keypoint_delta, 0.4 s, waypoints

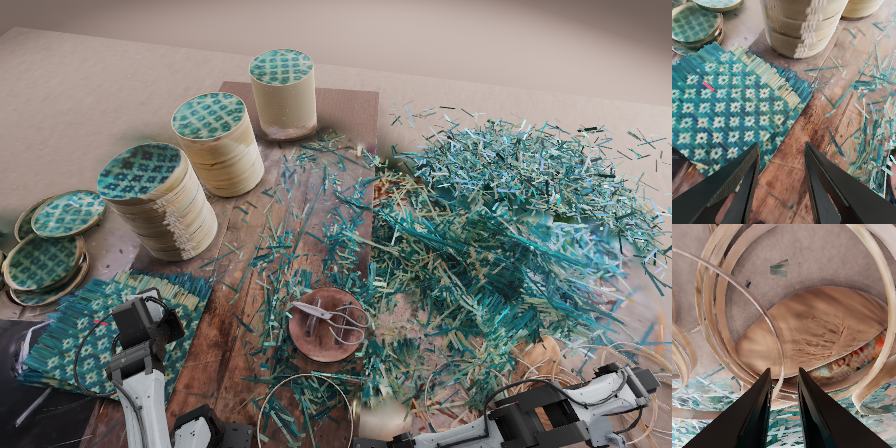R 598 1013 133, 7 100 1, -98 7 -19, 28. L -424 855 295, -27 78 57, 90 -1 43, 47. Camera 1111, 0 82 57, 100 0 0

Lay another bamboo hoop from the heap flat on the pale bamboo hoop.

R503526499493501512502500512 L500500500496500498504500502
